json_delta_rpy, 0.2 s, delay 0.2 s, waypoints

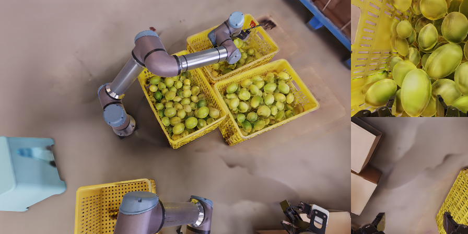R 376 -440 429, 48 2 -87, 0 100 2, 88. L 910 413 197, 43 18 -88, -85 -23 -47, 64. Camera 89 -85 1158, 19 27 -95, 82 -57 0

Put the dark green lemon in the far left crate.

{"left": {"position": {"x": -91.3, "y": -47.0, "z": 100.6}, "rotation": {"roll": 2.6, "pitch": 2.5, "yaw": -4.8}, "grip": 0.82}}
